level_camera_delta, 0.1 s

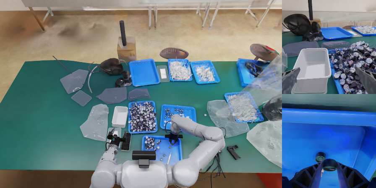R 244 1322 388, -1 93 -38, 100 1 -1, 18. L -183 1181 457, 17 26 95, 99 -2 -17, 83. Camera 1368, -1 83 56, 100 1 0

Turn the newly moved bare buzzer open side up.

R503518505494501499493
